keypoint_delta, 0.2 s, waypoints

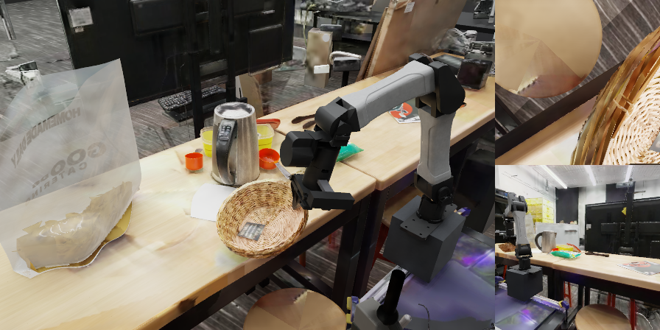R 123 585 774, -19 98 -2, -96 -19 -19, 14. Camera 679, 0 52 85, 100 0 0

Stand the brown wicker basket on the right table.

R569458529442489500471487511
